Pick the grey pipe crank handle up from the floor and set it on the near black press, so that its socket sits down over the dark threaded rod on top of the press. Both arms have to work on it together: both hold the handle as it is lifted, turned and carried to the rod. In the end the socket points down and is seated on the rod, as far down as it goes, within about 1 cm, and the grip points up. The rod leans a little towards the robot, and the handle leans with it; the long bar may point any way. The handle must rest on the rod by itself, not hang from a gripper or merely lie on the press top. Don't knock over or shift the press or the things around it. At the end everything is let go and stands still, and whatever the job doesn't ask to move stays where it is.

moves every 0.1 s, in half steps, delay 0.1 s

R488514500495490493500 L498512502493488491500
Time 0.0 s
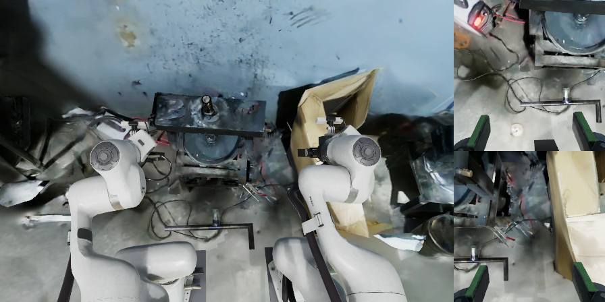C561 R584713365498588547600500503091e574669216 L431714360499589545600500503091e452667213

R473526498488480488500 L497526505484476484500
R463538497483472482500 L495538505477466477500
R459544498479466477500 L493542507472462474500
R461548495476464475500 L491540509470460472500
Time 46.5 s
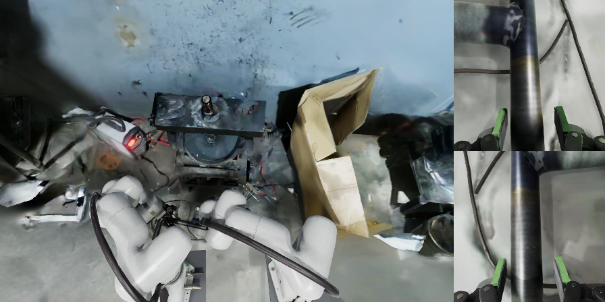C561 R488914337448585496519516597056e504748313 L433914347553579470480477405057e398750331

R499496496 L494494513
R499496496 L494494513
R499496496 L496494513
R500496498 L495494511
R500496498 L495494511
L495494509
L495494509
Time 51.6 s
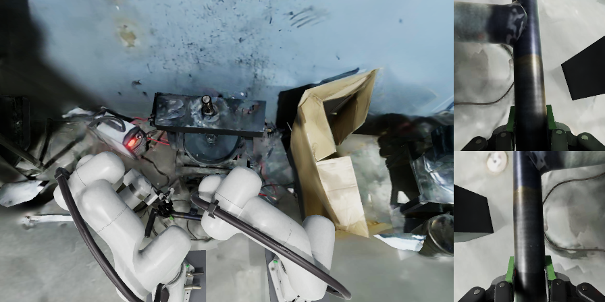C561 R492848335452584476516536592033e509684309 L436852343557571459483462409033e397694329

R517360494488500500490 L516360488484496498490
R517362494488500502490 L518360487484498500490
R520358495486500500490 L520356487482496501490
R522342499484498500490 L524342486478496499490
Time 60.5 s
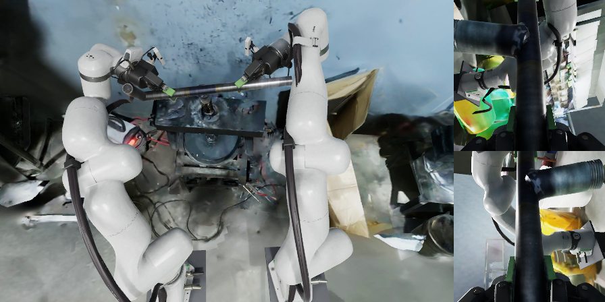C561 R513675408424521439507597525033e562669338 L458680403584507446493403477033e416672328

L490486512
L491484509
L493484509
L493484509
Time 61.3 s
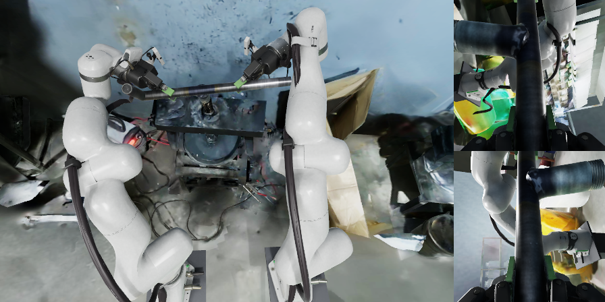C561 R512676408424522438506596527033e562669338 L458680403584506446493403477033e415673329

R509518495506500501490 L500504500508496501490
R509522495 L500508502506496503490
R508522499 L501508504505496503490
R508518501 L501504506503494504490
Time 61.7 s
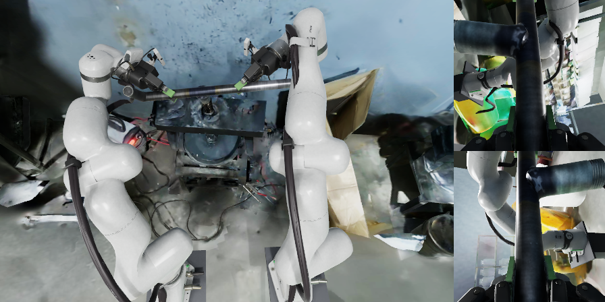C561 R513678407425524438505595531033e562669338 L458682403584508446493403475034e416673329

R506516503 L499502506503494504490
R505512505 L497500508502494502490
R505510507 L498496512502494502490
R504506514 L496494517502494502490
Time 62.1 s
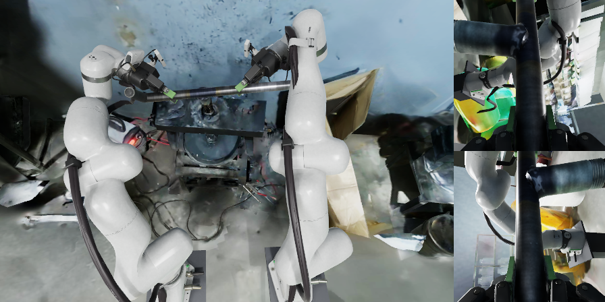C561 R513679407426524438505595531033e562670338 L458683403584508446493403475034e416673329

R503504520 L495492523502494502490
R503504524 L496492529502494502490
R502502530 L495490533502494502490
R501502532 L493488535502494502490
R501498532 L493486535500494502490
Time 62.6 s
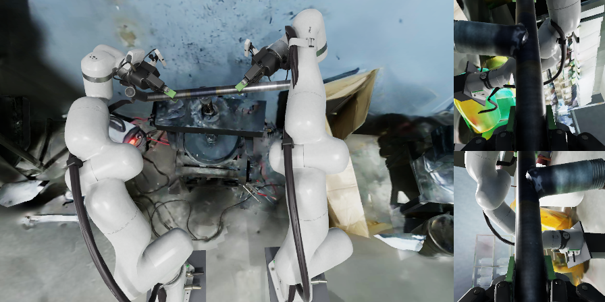C561 R513680409425525438505595532033e562670339 L459683404584508446493404475034e416674330

R498498529 L490486532502494502490
R498498527 L490486530502492502490
R498502527496504501490 L490490530502492502490
R500506526494504501490 L492494529500492502490
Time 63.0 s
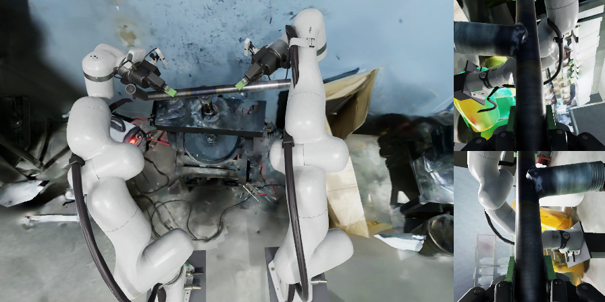C561 R513680410426524438505595531033e563673341 L459684406583508445493403476033e416677332

R499510524490504501490 L492498529496492503490
R499514524488506502490 L492502529494492501490
R499510520490506501490 L492498527496492501490
R498504516490506501490 L491492523498492502490
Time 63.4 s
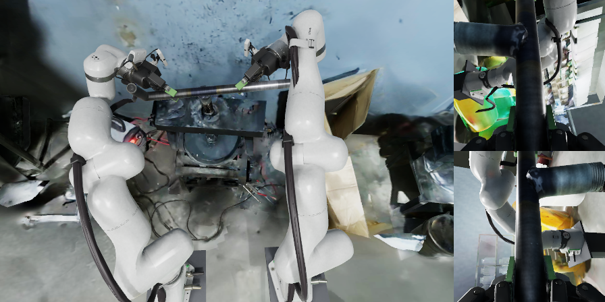C561 R514682411426523437505595529033e564674342 L459685407583506445493403478033e415678333

R498496514492504501490 L491486519500492502490
R500492512494504501490 L492482517500492502490
R500490512494504501490 L492480517500492502490
R500490512494504501490 L492480517500492502490
R500490512494504501490 L492480517500492502490
R500490512494504501490 L492480517500492502490
R500496512488506500490 L492486517496494503490
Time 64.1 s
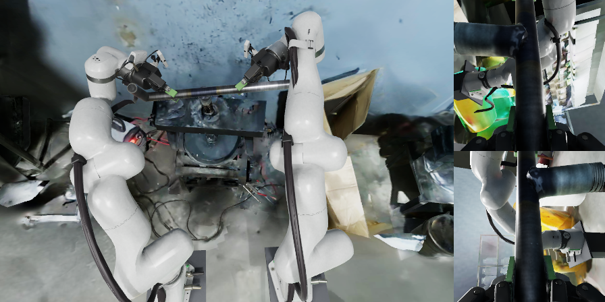C561 R513683412426522437505596528033e564675343 L459686407583506445492403479033e415679334

R502502514484506500490 L495492519492494501490
R502508514482506499490 L495498521488494502490
R502516514480504499490 L493506523486494500490
R502524514479504497490 L495516523486496500490
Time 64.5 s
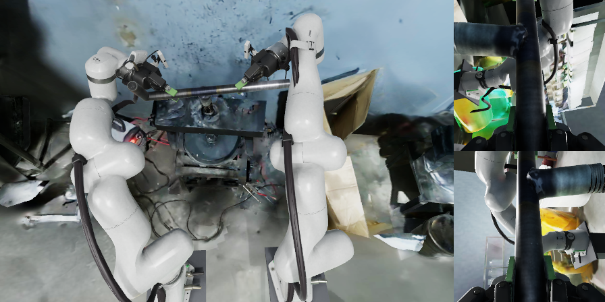C561 R513684413425519437504597524033e564677344 L459687408583504445493402483033e415681334

R504532514481502497490 L495524525488496500490
R504538512485502496490 L495532523492496499490
R504542512490502497490 L495534521494496501490
R503544510492500497490 L495536521
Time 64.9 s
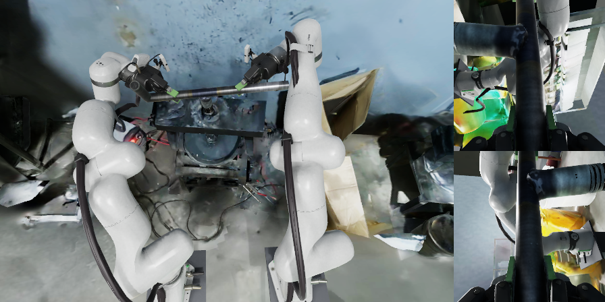C561 R514688415424515437505598517033e565680346 L459691411584500445492401489033e414684336

R503546510 L495538519
R503546510 L495536519
R503544508 L494534517505498503490
R503538506 L494530515505498503490
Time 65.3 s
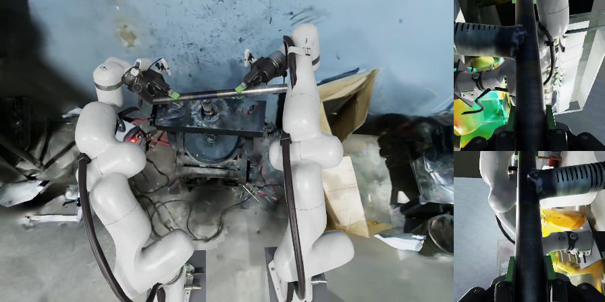C561 R514694417424513437505599515033e565682348 L459697412584497446491401491033e414688338

R503528504 L493520511505498503490
R502524502 L495516509506498503490
R504522501 L495514509507498505490
R504524501 L495516509507498505490
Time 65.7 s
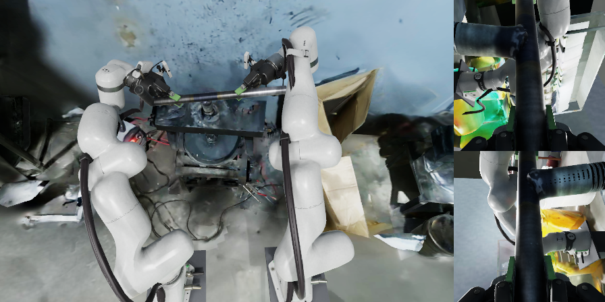C561 R514697418424513437505599514033e565684349 L459701414584497446491401492033e414690339

R504526501 L495518509507498505490
R504526501 L497518508507498505490
R504520499 L497512506506498503490
R504518499 L497512506505498503490
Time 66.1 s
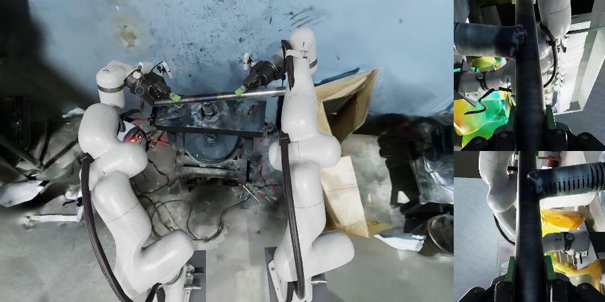C561 R514699419424513437505599514033e565685349 L459702414584497446492401492033e414691340

R504518499 L497512506505498503490
R504518499 L497512506505498503490
R504518499 L497512506505498503490
R504518499 L497512506505498503490
R504518499 L497512506505498503490
R504518499 L497512506505498503490
R504518499 L497512506505498503490
R504518499 L497512506505498503490
R504514499500500498540 L496508503505498503540
R504510499499500496540 L498504500505498503540
R506506501499500496540 L498500498505496503540
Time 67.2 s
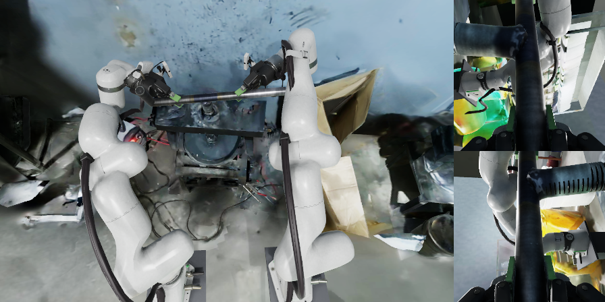C561 R514700419424513437505599514037e565686350 L459702414584498446492401491038e414691340

R502496502500502498540 L501498496503496504540
R498490512502508500532 L501500506500490502531
R495486523502514502523 L499502518498484500522
R493484533503520504514 L496506531498478500512
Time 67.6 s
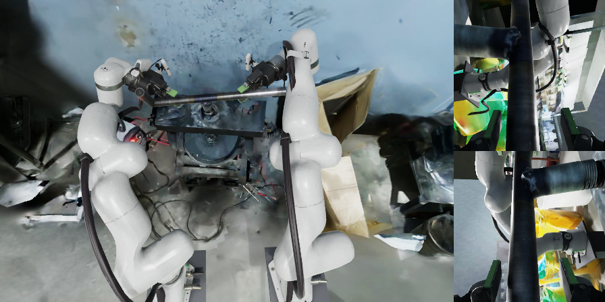C561 R516701420423514438506599514072e566686350 L459700415585500447492401488074e414690340

R493480535501522504505 L497510535496474501500
R493474533501522506500 L498512531494476501500
R492472527499522506500 L501514524494478501500
R490470516497516506500 L504516516494484503500
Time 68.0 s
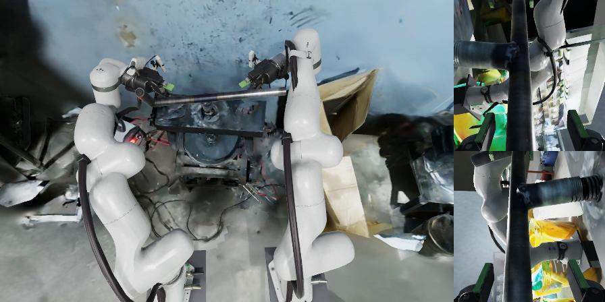C561 R516702426418516445508598516082e567686350 L457699420589498455491401487081e413690338

R490470512497516506500 L506516513494486503500
R488472514497516508500 L506516513494486503500
R488472516495518509500 L504516518494484503500
R488472516495518509500 L503518518494482503500
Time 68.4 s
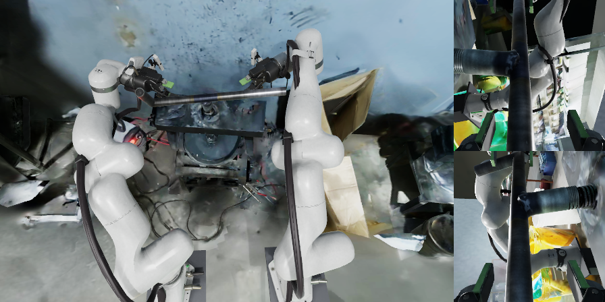C561 R517701428415516449508598517082e567685349 L457698423592497460491401487081e412688337

R487474510495516507500 L504518512494486503500
R486474504495512507500 L503520506495490505500
R486474500495510507500 L506520501495492505500
R484476498497508506500 L506520501495492505500
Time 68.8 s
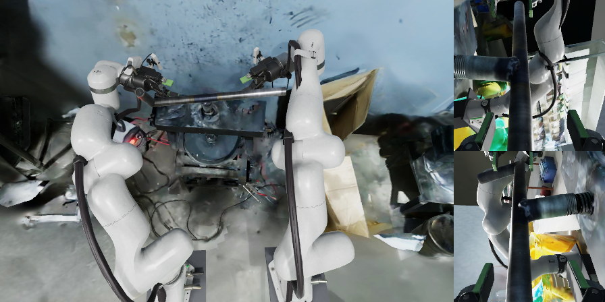C561 R517701431413515453508598517082e567684349 L456698425593496464491401487081e411688337

R483476496497508505500 L506520499495492505500
R483476496497508505500 L506520499495494505500
R483476496497508505500 L506520497495494505500
R485478496495506505500 L506522499495494505500
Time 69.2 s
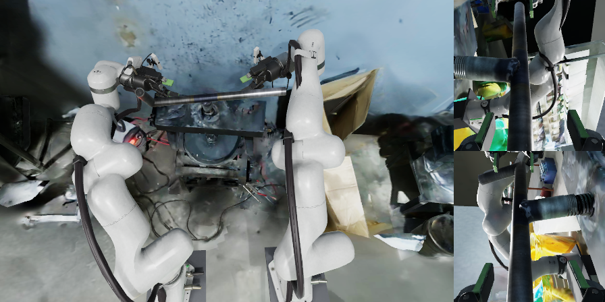C561 R517700431413515453508598517082e567684349 L457698425593496464491401487081e411687337

R485480494495506505500 L506522499495494505500
R489484495495506505500 L504522499495494505500
R494490497495506505500 L504520499495494505500
R496494499494506503500 L504520499495494505500
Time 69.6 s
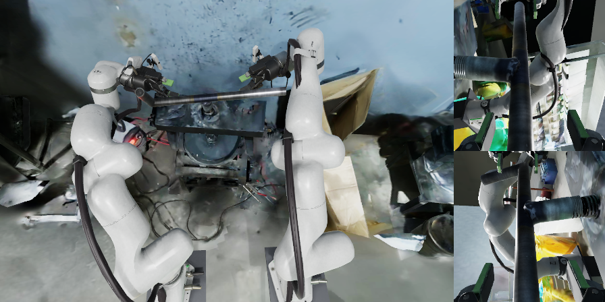C561 R516698430413515453507598517082e566683348 L457698425593496464491401487081e411687337

R496494499494506503500 L504520499495494505500
R496494499494506503500 L504520499495494505500
R494494499494506503500 L504520499495494505500
R494494499495506505500 L506518497497494505500
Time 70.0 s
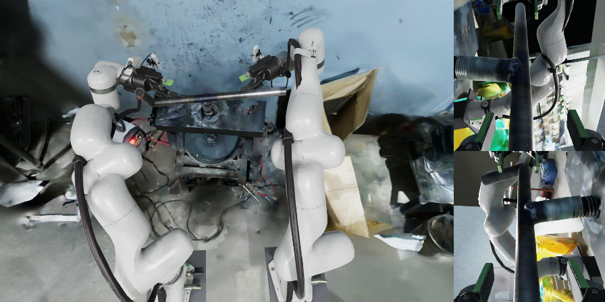C561 R516698430413515453507598518082e566682348 L456698425594497465492401488081e411687336

R494496499493506505500 L507516495
R496496499493506505500 L507514493
R496494499494506503500 L507512495
R496494499494506503500 L507512495
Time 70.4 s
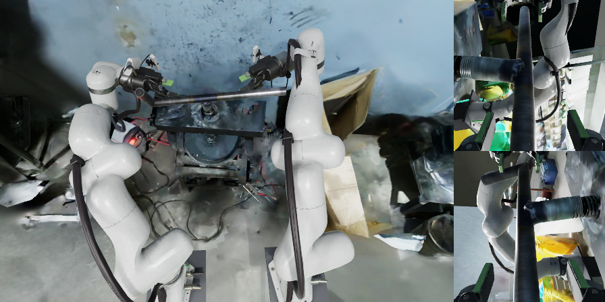C561 R516698430413514453507598517082e566682348 L456699425594498467494401488081e411684335

R494492499494506503500 L508512497
R494494499494506503500 L506508497
R496494499494506503500 L504508497
R496496499494506503500 L504506497
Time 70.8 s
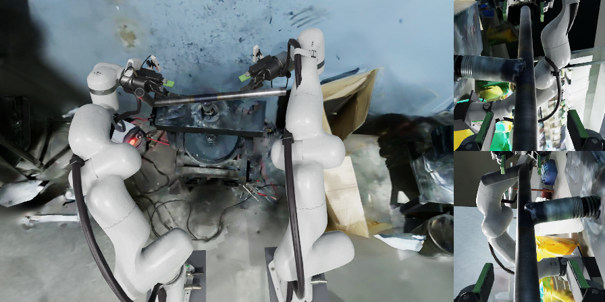C561 R516698430413514454507598517082e566682348 L457699425594498467494401489081e411684335

R496496499494506503500 L504506499
R496496499494506503500 L504506499
R496494499494506503500 L504506499
R495494497494506503500 L504506499
R495494497495504505500 L504506499
R498498498494504503500 L504506499
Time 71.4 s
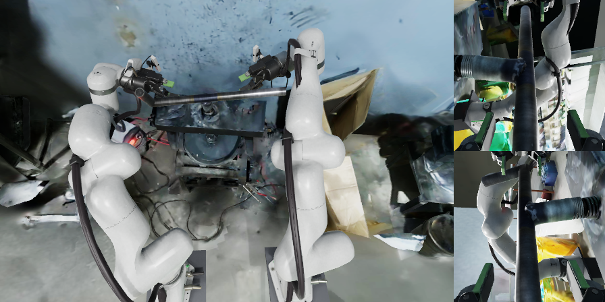C561 R515698430412514454507598517082e566682347 L457700425594498467494401489081e411684334

R498500500494504503500 L504504499
R498500500494504503500 L502504500
R498500500494504503500
R498500500494504503500
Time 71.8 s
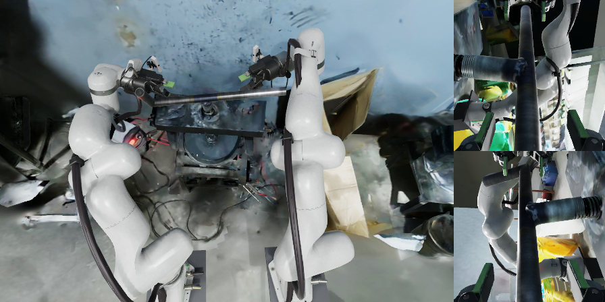C561 R515698430412514454507598517082e566681347 L457700425594498467494401489081e411684334

R498500500494504503500
R498498498494504503500
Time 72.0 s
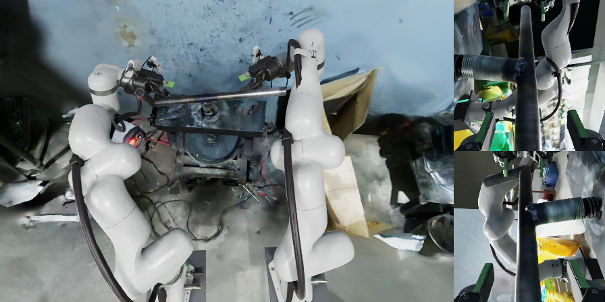C561 R515698430412513455507598516082e566681347 L457700425594498467493401489081e411684334

done
